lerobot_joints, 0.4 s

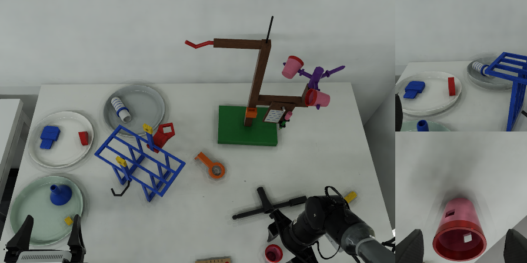R joints 19 79 -34 18 53 66, 157 -188 62, -13 21 -97, -86 -51 1, 56. L joints -2 -1 0 5 9 -7, 185 298 199, 100 1 -8, 1 -100 -2, 89. Camera -12 5 912, 50 0 -87, 0 -100 0
{"right_j1.pos": 18.6, "right_j2.pos": 79.3, "right_j3.pos": -34.2, "right_j4.pos": 18.4, "right_j5.pos": 53.4, "right_j6.pos": 65.7, "right_grip.pos": 63, "left_j1.pos": -2.3, "left_j2.pos": -0.6, "left_j3.pos": 0.2, "left_j4.pos": 4.6, "left_j5.pos": 8.7, "left_j6.pos": -7.0, "left_grip.pos": 100}

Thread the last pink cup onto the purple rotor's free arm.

{"right_j1.pos": 20.5, "right_j2.pos": 83.0, "right_j3.pos": -30.9, "right_j4.pos": 21.2, "right_j5.pos": 46.4, "right_j6.pos": 63.4, "right_grip.pos": 65, "left_j1.pos": -2.3, "left_j2.pos": -0.6, "left_j3.pos": 0.2, "left_j4.pos": 4.6, "left_j5.pos": 8.7, "left_j6.pos": -7.0, "left_grip.pos": 100}
